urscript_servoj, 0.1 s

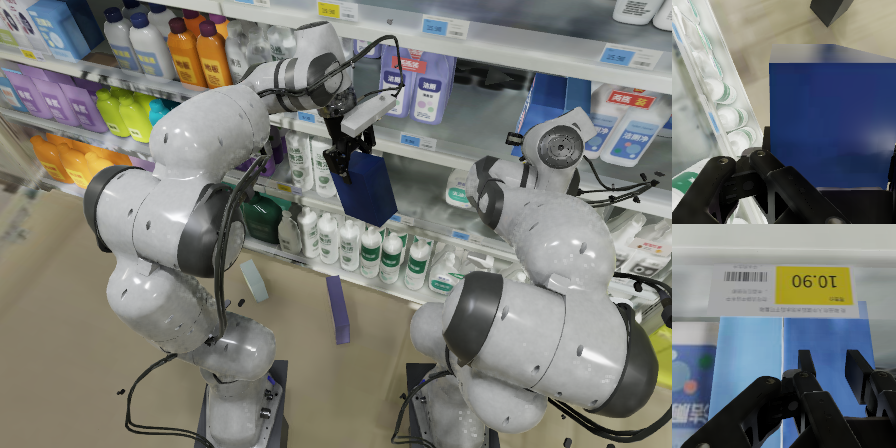R joints -16 -36 -8 -161 -7 174 0, 468 -438 829, 72 -25 -64, 32 95 -1, 31. L joints -18 -9 -6 -118 -21 102 -68, 406 -27 795, -23 -27 -94, -75 66 0, 68. Camera -319 -20 1559, 60 4 -80, 3 -100 -3
servoj([-0.2722, -0.6356, -0.1443, -2.8025, -0.1202, 3.0418, -0.0082]) # right
rq_move(166) # right
servoj([-0.3140, -0.1532, -0.1070, -2.0555, -0.3693, 1.7784, -1.1825]) # left
rq_move(58) # left

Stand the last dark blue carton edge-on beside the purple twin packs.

servoj([-0.2720, -0.6411, -0.1457, -2.8125, -0.1203, 3.0477, -0.0085]) # right
rq_move(167) # right
servoj([-0.3037, -0.1603, -0.1017, -2.0478, -0.3627, 1.7752, -1.2180]) # left
rq_move(173) # left
